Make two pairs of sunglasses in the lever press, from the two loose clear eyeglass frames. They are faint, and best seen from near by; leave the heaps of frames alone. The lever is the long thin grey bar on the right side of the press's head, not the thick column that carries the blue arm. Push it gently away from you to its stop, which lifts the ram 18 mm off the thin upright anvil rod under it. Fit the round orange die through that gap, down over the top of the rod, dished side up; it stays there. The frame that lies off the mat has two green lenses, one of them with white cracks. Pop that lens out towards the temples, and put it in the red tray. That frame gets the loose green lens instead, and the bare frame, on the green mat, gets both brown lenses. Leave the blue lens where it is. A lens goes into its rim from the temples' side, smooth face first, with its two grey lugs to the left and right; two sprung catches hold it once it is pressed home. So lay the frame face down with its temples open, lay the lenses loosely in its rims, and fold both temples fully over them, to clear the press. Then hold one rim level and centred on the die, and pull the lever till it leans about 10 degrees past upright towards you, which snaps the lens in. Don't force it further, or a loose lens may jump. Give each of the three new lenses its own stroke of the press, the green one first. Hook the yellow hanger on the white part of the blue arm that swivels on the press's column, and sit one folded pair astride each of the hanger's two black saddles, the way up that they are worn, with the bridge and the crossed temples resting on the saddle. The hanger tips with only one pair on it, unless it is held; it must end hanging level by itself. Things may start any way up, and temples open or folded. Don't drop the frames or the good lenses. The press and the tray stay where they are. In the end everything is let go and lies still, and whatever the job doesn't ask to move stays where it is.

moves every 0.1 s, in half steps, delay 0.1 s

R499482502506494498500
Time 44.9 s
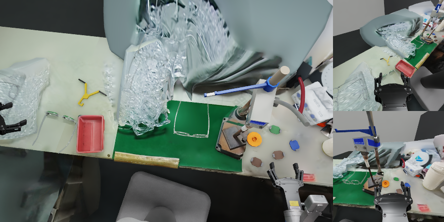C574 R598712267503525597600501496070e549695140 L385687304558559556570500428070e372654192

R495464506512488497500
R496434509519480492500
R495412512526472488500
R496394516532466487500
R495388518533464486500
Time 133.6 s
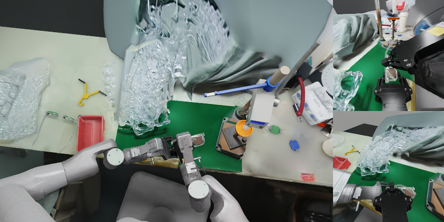C574 R513734295479558579597500525000e584701189 L513749288589539524526500403044e388689243

R549554511
R531546506
R521536502
R511520501
R506508498
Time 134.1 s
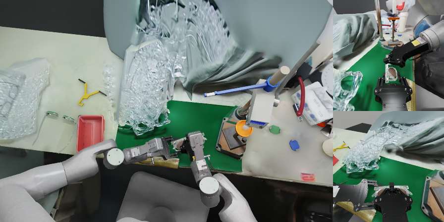C574 R521744297481557580597499524000e588698187 L513749288589539524526500403044e388689243

hold
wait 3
R502490493
R504478486
R505458480
R508442477
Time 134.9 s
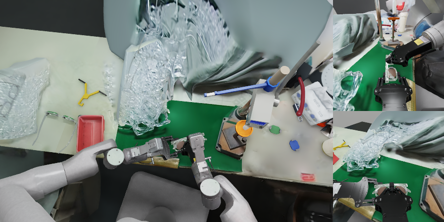C574 R522742295481558579597498524000e589697185 L513749288589539524526500403044e388689243

R505448482
R505462488
R520480490 L500484500
R537490491 L500470500
R563496486 L503458503
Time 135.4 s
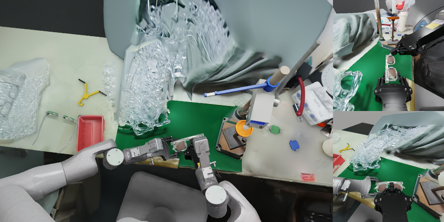C574 R525733290481558579597499524000e594694181 L513748287589540523526500403044e388688244

R580494481e544450450 L506452507
R572498483e533458457 L520456517501492498490
R550500487 L534460530503482497490
R524498495 L546448537503478495490
R509494502 L549438540502478493490
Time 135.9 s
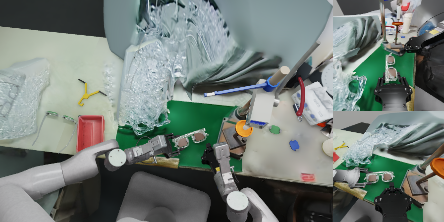C574 R540734286481558579597498524000e602685173 L515742290585541531534500406044e389688244

R499494502 L547428547504478493490e538540495
R499494502 L543430548503478495490e543542496
R499494502 L542440550500476494490
R499494502 L543450554502476493490
R499496502 L540474559503476495490
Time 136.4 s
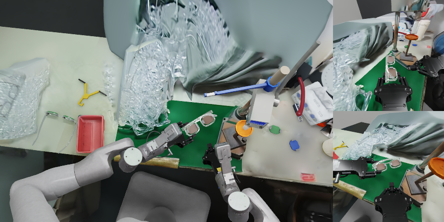C574 R540733286481558579597498524000e602684173 L525730302577540549554500416044e399698243

L536498558503476495490
L531526549503480495490
L528542540501484496490
L522552533499486498490e554528484
L522548531501488498490e551524483
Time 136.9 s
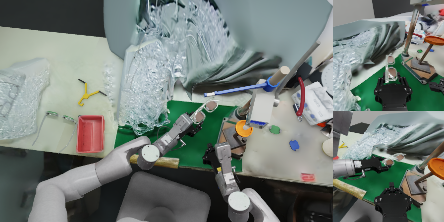C574 R540733286481558579597498524000e602684173 L531737314568539563568500427044e413706243

L514544519499492496490
L507536510
L504524505
L505514503
L505502503
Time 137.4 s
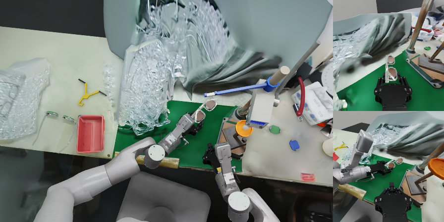C574 R540733286481558579597499524000e602684173 L533748317565539565571499430044e419709240

L505494503
L505492503501500498516
L504492501502500499516
L504492501502500499513
L503492503
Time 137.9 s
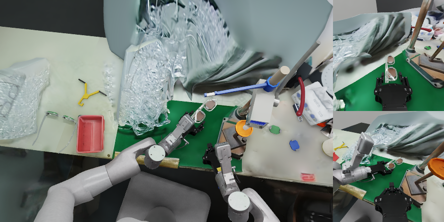C574 R540733286481558579597499524000e602684173 L533749317565539566571500430057e419709240

L503494503
L501496502
L501496502
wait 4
L491486490
L480474481
L471470471
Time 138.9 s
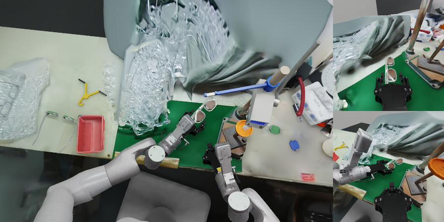C574 R540733286481558579597499524000e602684173 L533746316565537566571500430058e418709240

L468468470
L481468472495506506473
L491472478495512512473
L483458484496518516482
L470446490495522518500
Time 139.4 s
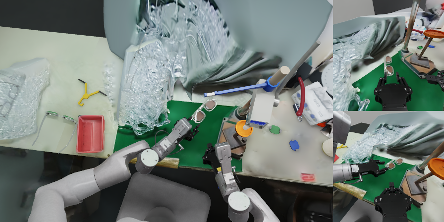C574 R540733286481558579597499524000e602684173 L528738308567544560566502425034e409705240

L440434501496526522500
L416428506495528524500e427436536
L392430517497526524500e417418529
L383434520498524521500
L372448525500522523500
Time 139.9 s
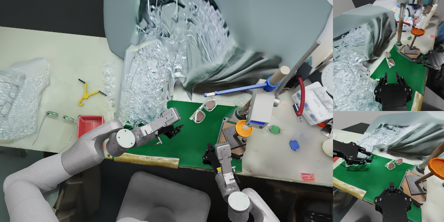C574 R540733286481558579597499524000e602684173 L509723307569561538544506410032e393689248

L370454527500520523500
L369464528498518521500
L367468529500518521500
L362478528500516521500
L362482528498516521500e470402469
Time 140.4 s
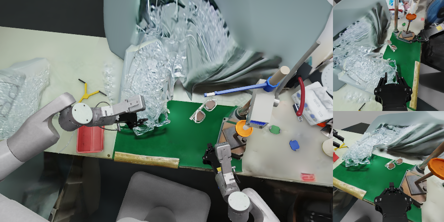C574 R540733286481558579597499524000e602684173 L478713310564574522522510403032e374658247

L362492526498514521500e481414472
L363498523497514520500
L361504522497514520500
L363506523497512520500e500444492
L364518519495512520500e504454499
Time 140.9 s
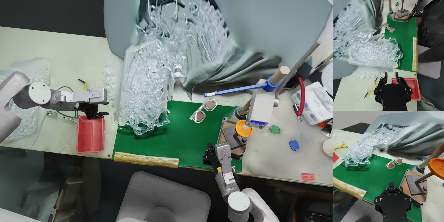C574 R540733286481558579597499524000e602684173 L444712315554584511504511401032e370640241

L362532511494514523500
L367540508493514519500
L372540510495514518500
L378548511496510516500
L384554509496510516500
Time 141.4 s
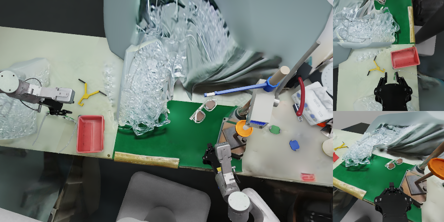C574 R540733286481558579597499524000e602684173 L410720318538592501487507401032e371639242

L395558504496510516500
L412558507497508511500
L437542506496506507500
L460526505497504505500
L481506508
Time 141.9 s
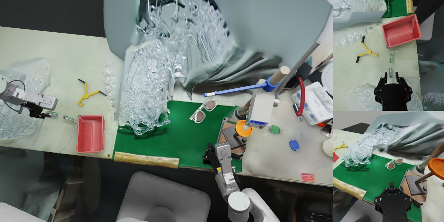C574 R540733286481558579597499524000e602684173 L386734318526596495478501402032e372650245

L495500504
hold
hold
hold
hold
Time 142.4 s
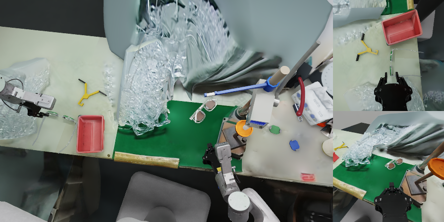C574 R540733286481558579597499524000e602684173 L385734319525597496477501403032e372650246

L504516499
L506528498
L510544497
L509554495498502501500
L508548493
L505538496
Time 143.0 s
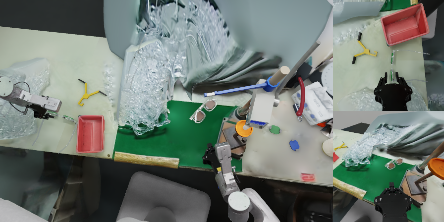C574 R540733286481558579597499524000e602684173 L387742319526597495477502403032e373654248

L501530498
L501526496
L499516496500500500468
L499506498500500500468
L498502499498500501481
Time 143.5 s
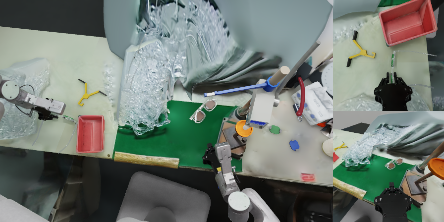C574 R540733286481558579597499524000e602684173 L388748319526596495477502403014e374657249

L498502499498500501491
L500502500500500500491
L499502498501500502491
L498500499
hold
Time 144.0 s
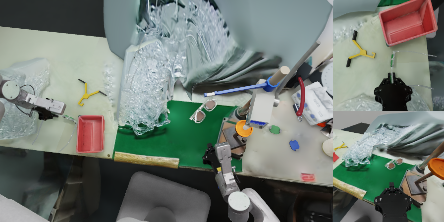C574 R540733286481558579597499524000e602684173 L388748319526597495476502403010e374656248

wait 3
L500482500
L500466500
L498452494503498495491
L499446488504494491491
L489444462506488484490
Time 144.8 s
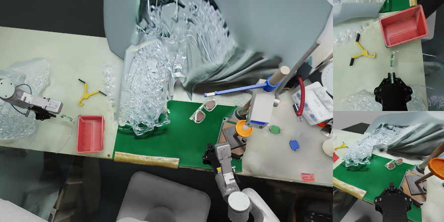C574 R540733286481558579597499524000e602684173 L388741317528596495478502402010e373651246

L490444445508482477490
L488444422503480476490
L507444417503478468490
L531446420506478463490
L549448425507478460490
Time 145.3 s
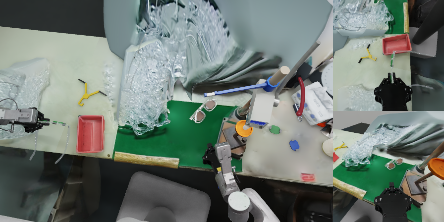C574 R540733286481558579597499524000e602684173 L391725304553584510498513401010e371625235

L579452435508480456490
L596456445510480455490
L612464455510482455490
L617470464508486456490
L623474472509488458490
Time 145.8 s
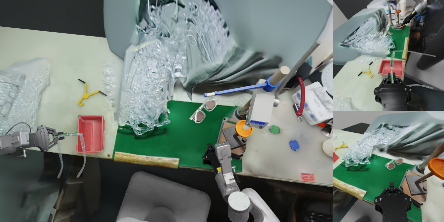C574 R540733286481558579597499524000e602684173 L414714290578556528522518404010e373614228

L627478478509488460490
L629480479507490460490
L628482483505492461490
R493484498509498504540 L630486487506494463490
R486468494517496508540 L632486487506494465490
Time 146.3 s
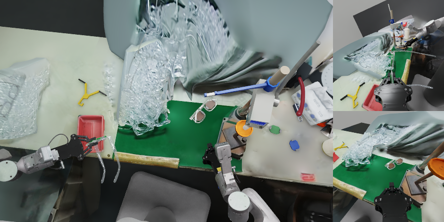C574 R540732287481556580597499524004e603684172 L445710286588525540537515408010e370624230

R475450478527490513540 L632488489504494465490
R464432469538486516533 L630490489505494467490
R458434456542484517520 L628492490506494469490
R452438449543484519510 L630494489503496468490
R451450446544484521500 L630496487504498470490
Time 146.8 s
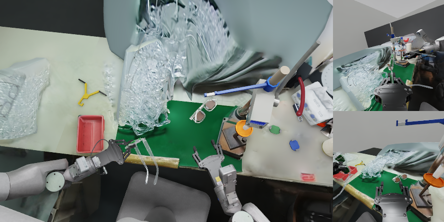C574 R531712282466521592594502535060e605678165 L477708283588497546547509412010e371649242

R449458446544484521500 L627500486504498472490
R450472450541486519500 L617500487503496474490e560630514
R450476456539486518500e454548484 L607500488502496479490e562620497
R462490471527490513500e459542489 L573502493500496485490
R478498483517496510500 L551500496501498489490
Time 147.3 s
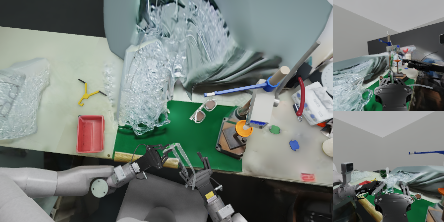C574 R518700270453477585587500549062e599683161 L506708280585477548550502413010e384679249

R490500493507498504500 L523500502
R495504497 L507498502
R499504498 L499498504
R499504498 L499498504
R499504498
R499504498
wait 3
R490494515
R480486531501500502500
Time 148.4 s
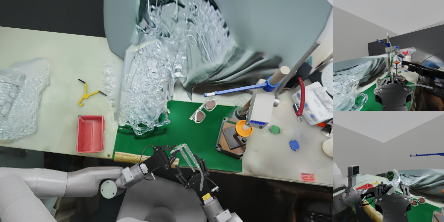C574 R516700269452472583587500550062e595687161 L511709280584474548550501414010e389685249

R474476541
R474476541
R481480535
R486484529
R492490517502500501460
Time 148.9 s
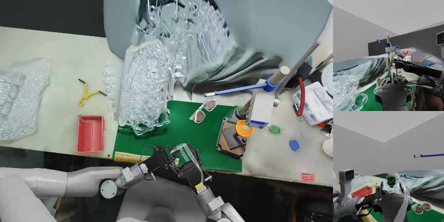C574 R510697277452471583587501550062e592692165 L511709280584474548550501414010e389685249

R497494505502500501460
R499498502501500502460
R501498502500500500460
R500496500500500500460
R500496500502500499460
